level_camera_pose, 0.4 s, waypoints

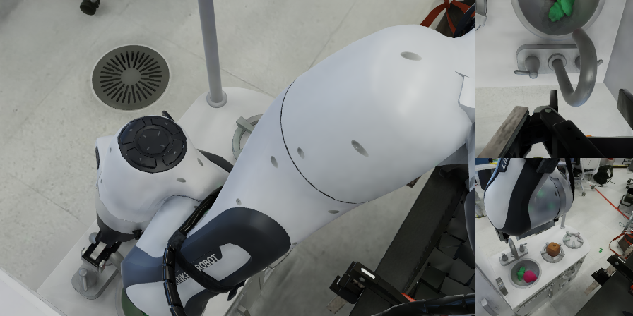R -188 864 272, -30 95 0, -49 -16 -86, 62. Camera 1061, 0 90 43, 100 0 0
R453716318470595500451484414062

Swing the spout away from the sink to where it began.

R452727319470595501462489408062
